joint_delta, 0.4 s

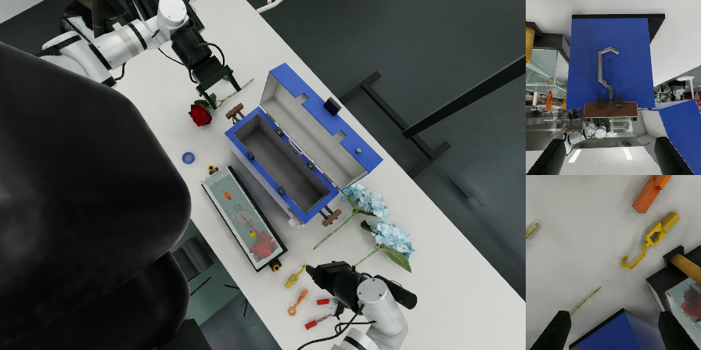R joints -28 -53 19 -73 -79 77 32, 289 -323 91, -13 39 -91, -83 47 31, 81. L joints -25 49 3 -70 105 88 8, 336 267 219, 8 -84 -53, 100 9 0, 82. Camera 202 -124 894, 12 18 -98, 82 -58 0

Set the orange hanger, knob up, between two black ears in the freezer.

R621477499378625438729501 L500500500500500500500501
